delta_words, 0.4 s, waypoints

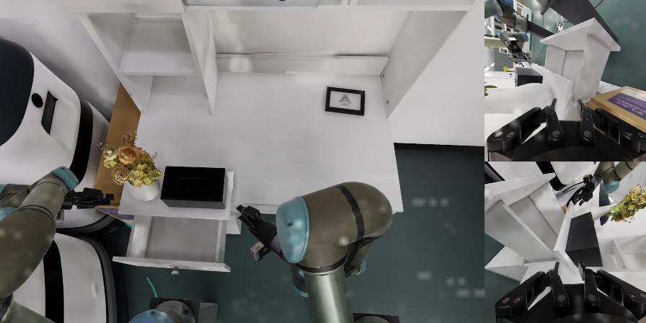R -52 1011 245, -68 41 61, -15 -89 43, 45. L -530 1019 301, 78 61 12, -60 79 -14, 47. Camera 1057, -5 92 40, 100 5 0

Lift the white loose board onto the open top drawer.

R left 14 down 37 away 4 tipaway 25 ccw 13 tipleft 12 close 6 L right 2 down 6 tipaway 4 cw 11 tipright 8 open 1
